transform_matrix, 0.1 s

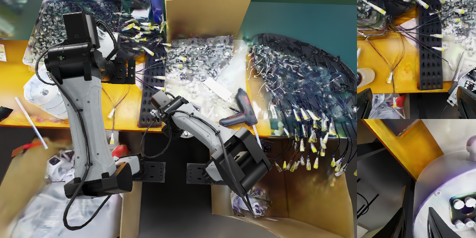R 161 2 54, 0 -1 -100, 80 -61 0, 27. L 271 189 305, 45 -1 -89, 0 -100 1, 98. Camera -39 -12 829, 31 1 -95, 4 -100 0
right matrix: 0.606 0.795 -0.003 0.161 0.795 -0.606 -0.009 0.002 -0.009 0.003 -1.000 0.054; gripper: 0.027
left matrix: 0.894 0.004 0.449 0.271 0.007 -1.000 -0.005 0.189 0.449 0.008 -0.894 0.305; gripper: 0.098

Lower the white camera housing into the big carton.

right matrix: 0.617 0.787 -0.010 0.161 0.787 -0.617 -0.017 0.001 -0.020 0.003 -1.000 0.052
left matrix: 0.893 0.004 0.450 0.271 0.007 -1.000 -0.005 0.189 0.450 0.008 -0.893 0.306
